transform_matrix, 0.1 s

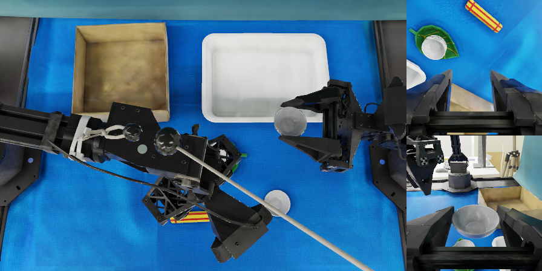R 29 -138 224, 9 100 3, 100 -9 -1, 53. L -79 21 201, 0 1 -100, -65 76 1, 47. Camera -167 5 798, 28 0 -96, 2 -100 0
right matrix: 0.006 0.996 0.093 0.029 -0.035 -0.093 0.995 -0.138 0.999 -0.009 0.035 0.224; gripper: 0.053
left matrix: -0.759 -0.652 0.003 -0.079 -0.652 0.758 0.011 0.021 -0.009 0.007 -1.000 0.201; gripper: 0.047

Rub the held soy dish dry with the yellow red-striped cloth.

right matrix: 0.006 0.995 0.102 0.031 -0.002 -0.102 0.995 -0.141 1.000 -0.006 0.001 0.211; gripper: 0.012
left matrix: -0.628 -0.779 0.001 -0.099 -0.779 0.628 0.003 0.029 -0.003 0.001 -1.000 0.179; gripper: 0.046
